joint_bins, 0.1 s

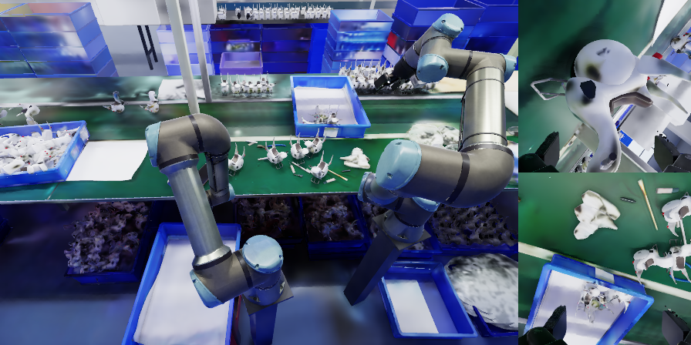R joints 45 -127 112 -96 -70 -40, 374 -364 425, 48 1 -88, 1 100 1, 88. L joints 94 -41 120 -240 -101 58, 664 438 84, 94 -11 -32, 33 55 77, 87. Camera -342 450 927, 66 -26 -71, -37 -93 0

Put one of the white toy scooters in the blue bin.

128 128 128 128 128 128 255 128 128 128 128 128 128 243
